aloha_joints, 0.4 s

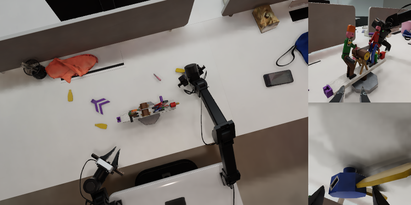R joints 6 140 120 -38 9 161, 601 -261 39, 51 -11 -85, -31 90 -30, 58. L joints 8 53 15 37 55 3, 285 204 209, 69 -72 -3, -72 -69 1, 19. Camera 277 27 1353, 16 -4 -99, -26 -97 0
[0.147, 0.932, 0.270, 0.640, 0.955, 0.044, 0.21, 0.101, 2.444, 2.095, -0.660, 0.165, 2.812, 0.66]

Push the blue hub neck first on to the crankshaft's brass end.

[0.147, 0.932, 0.270, 0.640, 0.955, 0.044, 0.22, 0.095, 2.469, 2.116, -0.648, 0.157, 2.799, 0.67]
